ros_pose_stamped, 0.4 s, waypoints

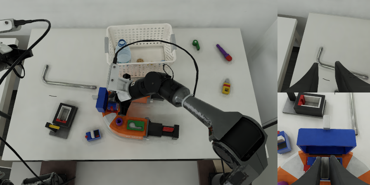R 280 86 130, 8 65 -75, 99 -12 0, 10. L 356 359 304, 65 12 -75, 17 -98 0, 21. Camera 2 5 856, 39 -1 -92, -1 -100 1
right_pose: {position: {x: 0.2799, y: 0.0858, z: 0.1299}, orientation: {x: -0.702, y: -0.620, z: -0.261, w: 0.233}}
right_gripper: {position: 0.0097}
left_pose: {position: {x: 0.3562, y: 0.3595, z: 0.3043}, orientation: {x: -0.931, y: -0.081, z: -0.354, w: 0.032}}
left_gripper: {position: 0.0211}

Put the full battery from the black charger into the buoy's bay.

right_pose: {position: {x: 0.2818, y: 0.0860, z: 0.1301}, orientation: {x: -0.702, y: -0.619, z: -0.265, w: 0.231}}
right_gripper: {position: 0.0000}
left_gripper: {position: 0.0216}
